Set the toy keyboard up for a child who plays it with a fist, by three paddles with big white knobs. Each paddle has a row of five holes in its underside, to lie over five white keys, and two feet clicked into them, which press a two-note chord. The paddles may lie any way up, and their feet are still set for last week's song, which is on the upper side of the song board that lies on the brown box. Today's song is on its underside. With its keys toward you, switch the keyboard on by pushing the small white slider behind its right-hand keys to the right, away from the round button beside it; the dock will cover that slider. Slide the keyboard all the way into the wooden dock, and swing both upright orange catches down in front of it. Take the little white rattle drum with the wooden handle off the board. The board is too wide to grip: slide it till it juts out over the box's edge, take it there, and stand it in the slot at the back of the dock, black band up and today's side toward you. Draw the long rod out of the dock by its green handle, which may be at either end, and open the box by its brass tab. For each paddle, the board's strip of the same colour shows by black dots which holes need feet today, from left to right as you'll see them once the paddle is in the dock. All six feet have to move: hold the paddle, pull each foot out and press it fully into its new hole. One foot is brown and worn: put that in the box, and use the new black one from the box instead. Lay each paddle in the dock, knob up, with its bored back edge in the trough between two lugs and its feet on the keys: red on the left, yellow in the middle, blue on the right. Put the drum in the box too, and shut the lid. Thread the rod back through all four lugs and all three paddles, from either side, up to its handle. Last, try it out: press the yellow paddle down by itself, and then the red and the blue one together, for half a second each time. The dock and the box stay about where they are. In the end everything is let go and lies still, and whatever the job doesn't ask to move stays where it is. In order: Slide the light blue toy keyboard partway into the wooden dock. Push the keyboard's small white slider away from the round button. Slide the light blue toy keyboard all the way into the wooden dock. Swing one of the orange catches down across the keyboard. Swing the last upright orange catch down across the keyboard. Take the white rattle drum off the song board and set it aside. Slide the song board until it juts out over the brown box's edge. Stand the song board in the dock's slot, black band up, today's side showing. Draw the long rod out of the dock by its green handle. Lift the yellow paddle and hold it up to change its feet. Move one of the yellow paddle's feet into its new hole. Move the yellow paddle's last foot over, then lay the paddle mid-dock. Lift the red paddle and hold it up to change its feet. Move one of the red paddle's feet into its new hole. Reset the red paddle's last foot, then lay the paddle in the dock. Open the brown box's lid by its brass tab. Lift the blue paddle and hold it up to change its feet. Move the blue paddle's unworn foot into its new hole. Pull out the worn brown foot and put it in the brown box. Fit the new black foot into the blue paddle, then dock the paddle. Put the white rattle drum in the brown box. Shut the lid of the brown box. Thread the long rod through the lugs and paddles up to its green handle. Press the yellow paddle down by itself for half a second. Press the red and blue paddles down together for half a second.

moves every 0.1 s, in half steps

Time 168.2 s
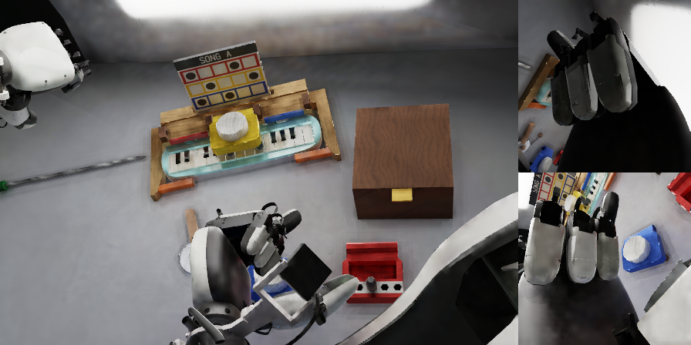C551 R481650338566567534552492415088 L384648410500600500569500573052

R524510508497526529500
R526510510499526529500
R528510509499526529500
R528510507496524527500
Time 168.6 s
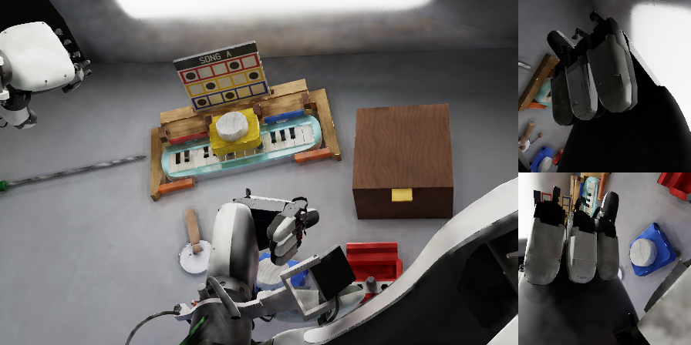C551 R484654339553582521538499407088 L385648410500600500569500573052

R528510507496524527500
R528510507497526529500
R528510509497526529500
R528510509497524529500
